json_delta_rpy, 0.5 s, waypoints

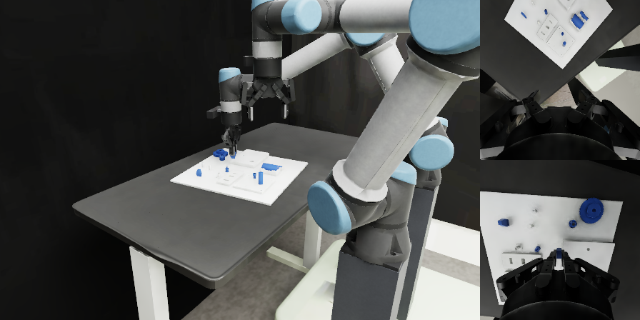R 605 39 72, -2 -3 -100, 19 -98 3, 11. L 326 254 288, -4 1 -100, -67 -74 2, 85. Camera -154 1055 527, 54 -76 -37, -81 -58 0

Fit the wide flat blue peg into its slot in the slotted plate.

{"right": {"position": {"x": -42.1, "y": 62.7, "z": -2.5}, "rotation": {"roll": -1.8, "pitch": 0.9, "yaw": -1.2}, "grip": 0.00}, "left": {"position": {"x": 0.0, "y": 0.0, "z": -0.1}}}
